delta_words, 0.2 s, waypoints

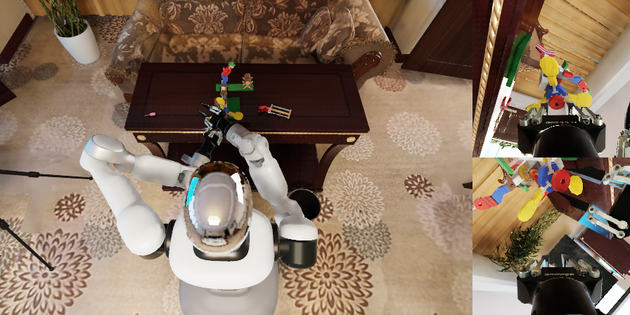R -137 829 702, -70 11 71, -48 66 -58, 26. L -53 936 725, 43 -23 87, -46 -89 -1, 33. Camera 1054, 1 87 49, 100 -1 0

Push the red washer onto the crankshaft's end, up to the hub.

R right 0 tipaway 0 open 1 L away 2 tipaway 0 close 33
